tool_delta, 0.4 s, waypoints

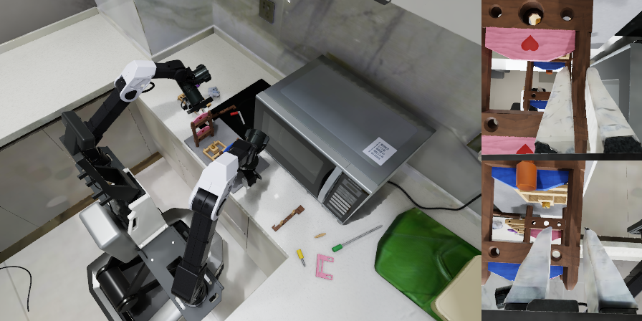R -53 865 531, -41 79 46, -74 0 -67, 29. L -129 885 738, 51 66 -55, 74 -1 67, 14. Camera 989, 0 85 53, 100 0 0

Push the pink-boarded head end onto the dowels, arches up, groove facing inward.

R501503522499501500501 L500500500500500500486
